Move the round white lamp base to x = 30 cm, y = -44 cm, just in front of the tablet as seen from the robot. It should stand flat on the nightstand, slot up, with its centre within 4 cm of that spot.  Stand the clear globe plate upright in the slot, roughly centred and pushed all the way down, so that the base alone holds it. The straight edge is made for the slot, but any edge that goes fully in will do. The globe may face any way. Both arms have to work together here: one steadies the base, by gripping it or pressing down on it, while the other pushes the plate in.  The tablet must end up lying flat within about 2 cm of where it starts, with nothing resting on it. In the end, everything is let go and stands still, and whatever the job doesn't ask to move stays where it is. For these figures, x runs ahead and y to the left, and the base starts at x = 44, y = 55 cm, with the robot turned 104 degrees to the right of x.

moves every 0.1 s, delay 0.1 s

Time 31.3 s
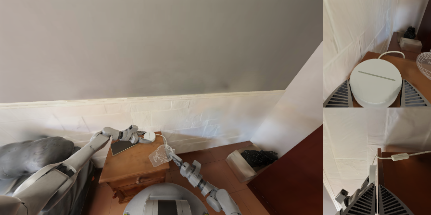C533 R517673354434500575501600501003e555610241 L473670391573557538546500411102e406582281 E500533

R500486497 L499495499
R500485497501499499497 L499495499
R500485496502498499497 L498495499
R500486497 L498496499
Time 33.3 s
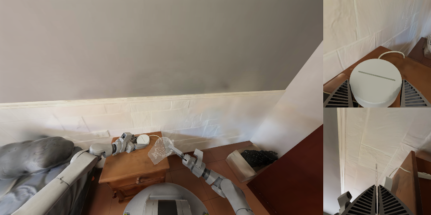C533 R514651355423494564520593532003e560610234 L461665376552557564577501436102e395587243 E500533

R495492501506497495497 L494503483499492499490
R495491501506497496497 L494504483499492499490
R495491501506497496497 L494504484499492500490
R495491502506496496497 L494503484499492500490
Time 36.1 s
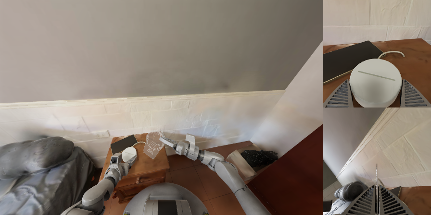C533 R497631357410497544534558574003e572610237 L441667347502557582600499498102e416590199 E500533

R484496497504498497497 L498505498
R484495497504498497497 L498504498500498500490
R484495497504498497497 L498503498
R484495497505498497497 L499504498
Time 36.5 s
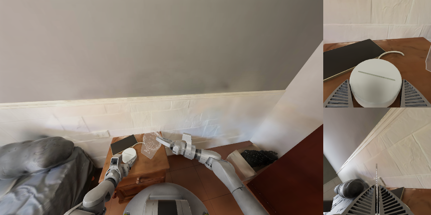C533 R491630355409499542535553577003e571610237 L441668346501557582600499500102e417590198 E500533

R485495498504498497497 L498504498
R485495498504498497497 L498503499
R484496497504498497497 L499502499
R484496497504498497497 L500502499
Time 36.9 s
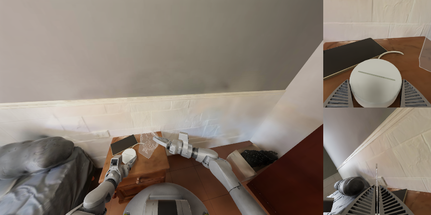C533 R487628355408500540535548580003e570610237 L440670346500557582600499500102e417590198 E500533

R484495498504498497497 L500502499
R484494498504498497497 L500502500
R484494497504498497497 L501502500
R484495497504498497497 L501502500
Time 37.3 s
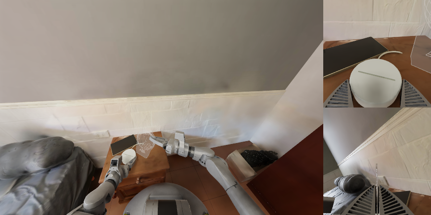C533 R480626354407502538535543584003e569610238 L440671345500557582600500500102e418590198 E500533

R486496497504498498497
R486495498504498498497
R485495498504498497497
R484495498504498497497
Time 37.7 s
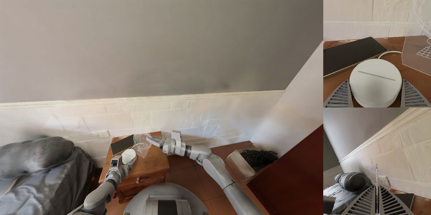C533 R476625353407502536534538586003e568610239 L440671346500557582600500500102e418590198 E500533

R484495497504498497497
R484495497504498497497
R484495497504498497497
R484495497504499497497
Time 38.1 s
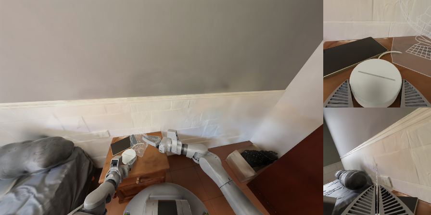C533 R469623352406504534533532589003e567610240 L440671346500557582600500500102e418590198 E500533

R486496498504499497497
R486496497504498497497
R485496497504498497497
R484495497504498497497
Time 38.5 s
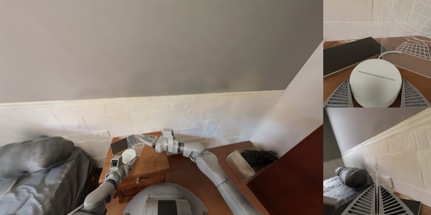C533 R464621351406506532533527591003e566611241 L440671346500557582600500500102e418590198 E500533

R484496498504498497497
R485496498504498497497
R485496497504498497497
R485496497504498497497
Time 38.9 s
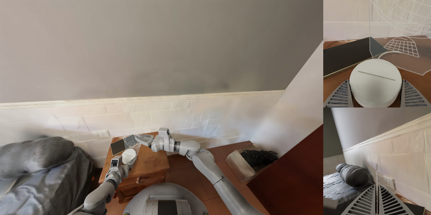C533 R458620350405507530531521593003e565611242 L440671346500557582600500500102e418590198 E500533

R488497498503499498497
R489500498503499498497
R489503497503498497497
R489503498503498497497
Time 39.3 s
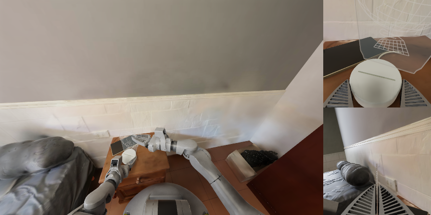C533 R454619349405509529530517594003e564610243 L440671346500557582600500500102e418590198 E500533

R490503499503499498497
R491503498503499498498
R492503498503499498497
R493502499503499498497
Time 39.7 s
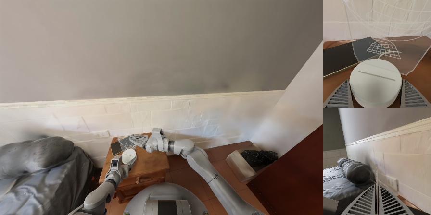C533 R451621348405510528529514595003e563610244 L440671346500557582600500500102e418590198 E500533

R495503499
R496504499
R496505499502499499497
R497505499
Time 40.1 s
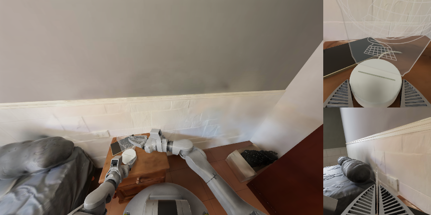C533 R449622348404511527529511595003e563610245 L440671346500557582600500500102e418590198 E500533

R497504499
R497504497501499498497
R497503497
R497503498
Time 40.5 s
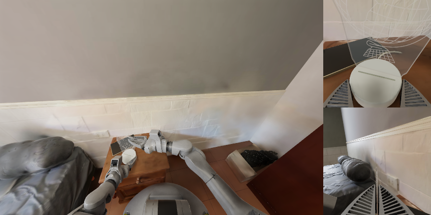C533 R449623348404511527528510595003e563610245 L440671346500557582600500500102e418590198 E500533

R498505499
R498505499502499499497
R497503499
R497503498
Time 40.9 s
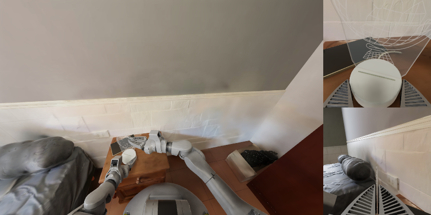C533 R449624348404511527528509596003e563610245 L440671346500557582600500500102e418590198 E500533

R497503498
R497503498
R497503498501499498497
R497503498
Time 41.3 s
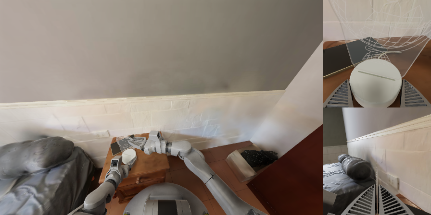C533 R448625347404512527528508596003e563610245 L440671346500557582600500500102e418590198 E500533

R498503498
R498504498
R498503499
R499502499
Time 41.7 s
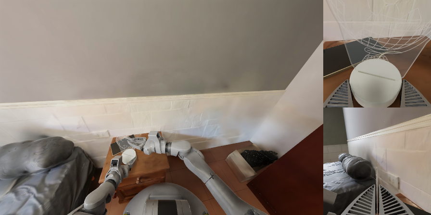C533 R448626347404512526527508596003e562610245 L440671346500557582600500500102e418590198 E500533

hold
hold
hold
hold
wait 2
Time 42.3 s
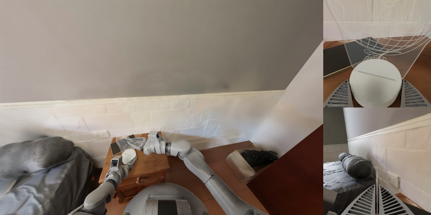C533 R447626347404513526527508596003e562610245 L440671346500557582600500500102e418590198 E500533

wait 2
R501504501500501501497
R502507502
R501507501499501501497
R500505500
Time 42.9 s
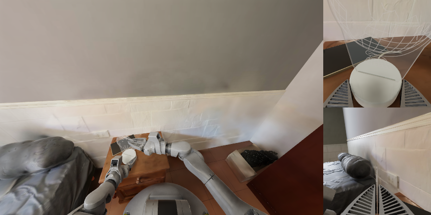C533 R448628347404512527528507596003e562610245 L440671346500557582600500500102e418590198 E500533

R500506500
R501505502
R501505504
R502505506
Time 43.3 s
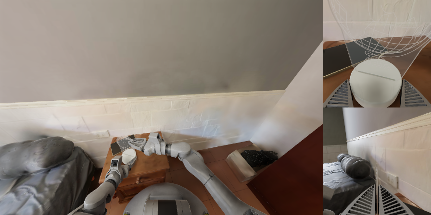C533 R448628348404511527528507596003e562610246 L440671346500557582600500500102e418590198 E500533

R503505506
R503505506
R503504506
R503502506
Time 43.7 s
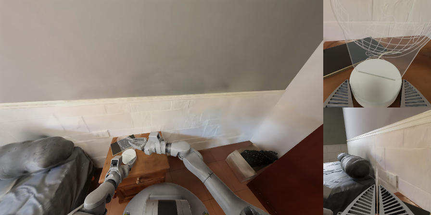C533 R448629349404512527528508596003e562610247 L440671346500557582600500500102e418590198 E500533

R503501507
R503501506
R503501504
R502501502
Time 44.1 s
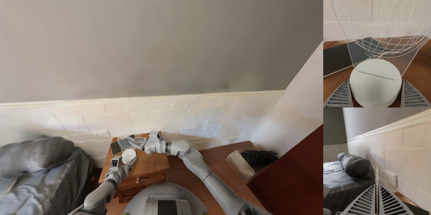C533 R448629350404512526527508596004e561610248 L440671346500557582600500500102e418590198 E500533

R502501501
R502501500500500500497
R502502499
R501502498501501500497
R501502498
R501502497
R500502497501500500497
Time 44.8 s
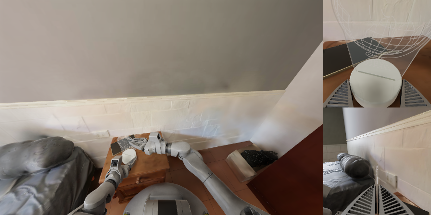C533 R448630349404511527528507596004e562610247 L440671346500557582600500500102e418590198 E500533

R500503497
R500503497
R500503498
R500503499
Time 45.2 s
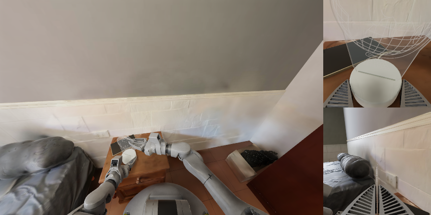C533 R448629349404511527528506596003e562610246 L440671346500557582600500500102e418590198 E500533

R500503499
R500502499
R500502499
R501502499
R501502500
R501502500
R500502500
R500502500
R501502500
R501502500
R500502500
R500502500
R501502500
R501502500
R501502500
R500502500
R500502500
R501502500
R501502500
R500502500
R500502500
R501502500
R501502500
R500503499501500499497
R499503497502500498497
R499503497502500498497
R500503497502501499497
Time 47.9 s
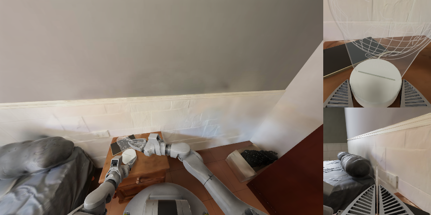C533 R448630348404511527528503596003e562610246 L440671346500557582600500500102e418590198 E500533

R500504497502501499497
R500504497502500498497
R500502498
R500502499502500499497
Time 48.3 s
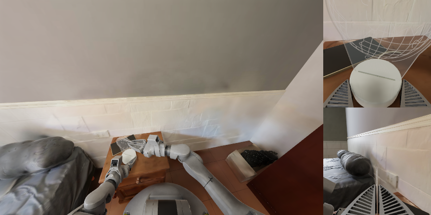C533 R447631346405512528528500596003e562610244 L440671346500557582600500500102e418590198 E500533

R500503500
R499504500500501499497
R499504501
R499505501499500498497
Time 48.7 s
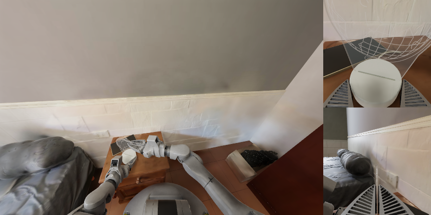C533 R447631346405512528528498596003e563610244 L440671346500557582600500500102e418590198 E500533

R499506501
R499506501
R499506500
R499506500
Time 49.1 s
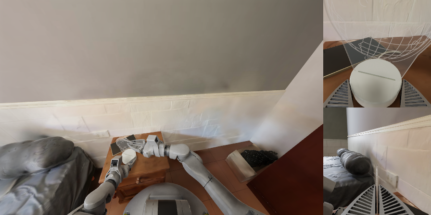C533 R446631346405513528528498596003e563610245 L440671346500557582600500500102e418590198 E500533

R500506500
R500506500
R500506500
R500506500
R500506500
R500506500
R500506500499501498540 L501501500500500500519
R500506500499501498540 L501501500500500500519
R499503499499500499531 L501501500500500500518
R499501499500500500508 L499498502500500500505
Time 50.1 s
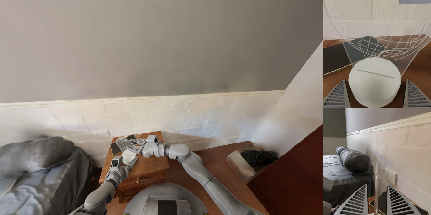C533 R447632347405515529529498596039e562610244 L440672345500557582600500500117e418591198 E500533

L500498502
L500497502
L499497502
L499497502
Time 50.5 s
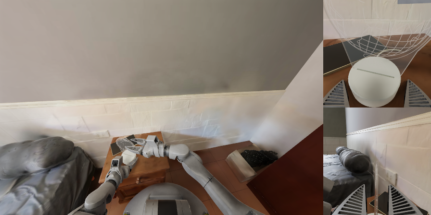C533 R446632347405515529529498596043e563610244 L441672345500558581600500500119e418590198 E500533

R515483495 L499483489
R531465491 L500469476
R540458489 L500465467
R538459486 L500466464
R522477490 L499481477
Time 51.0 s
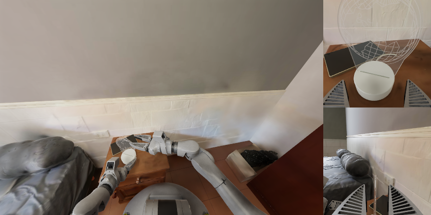C533 R460616343405515529529498596043e570610239 L441658335500557582600500500119e417583189 E500533

R507494494 L499495490
R501500498 L498499499
L498498501
L498498501
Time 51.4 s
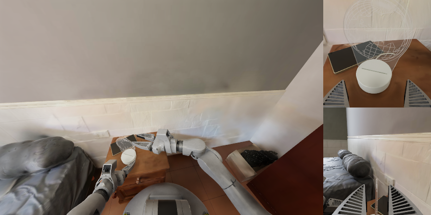C533 R461615342405515529529498596043e573610238 L441658332500558582600500500119e417579185 E500533

L498498501
L498497501
L498498501
hold
hold
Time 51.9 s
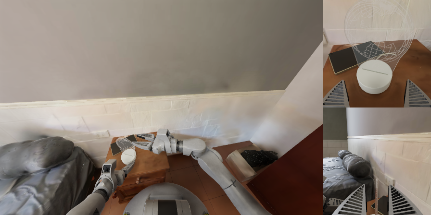C533 R461615342405515529529498596043e573610238 L441657333500558582600500500119e417578185 E500533

hold
hold
hold
hold
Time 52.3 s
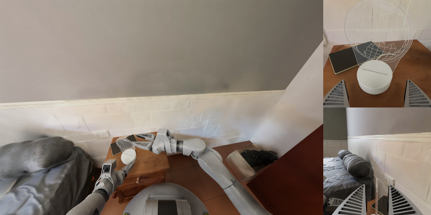C533 R461615342405515529529498596043e573610238 L440657333500557582600500500119e417578185 E500533

hold
hold
hold
hold
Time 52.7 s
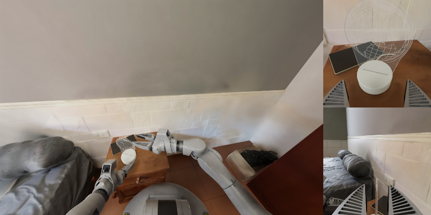C533 R461615342405515529529498596043e573610238 L440657333500557582600500500119e417578185 E500533

hold
hold
hold
hold
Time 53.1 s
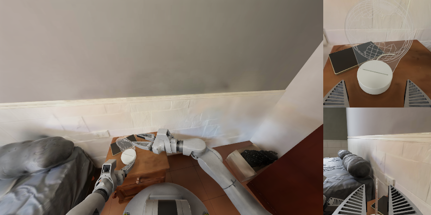C533 R461615342405515529529498596043e573610238 L440657333500557582600500500119e417578185 E500533

done
